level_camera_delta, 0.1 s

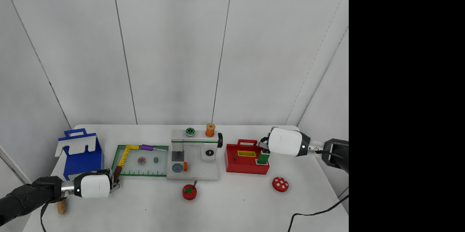R 367 642 539, 7 88 47, -99 1 12, 71, tips -63 107 176, -56 200 165, -41 122 106, -58 127 97, -85 124 93. L -262 770 463, 14 64 76, 98 0 -18, 47, tips -5 119 188, -5 186 181, 5 124 115, 24 130 113, 45 130 116. Camera 828, -1 67 74, 100 1 0

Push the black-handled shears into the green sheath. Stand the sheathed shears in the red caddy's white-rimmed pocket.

R501509500500500500453t500499500 L500500500500500500498t500500500i500500500
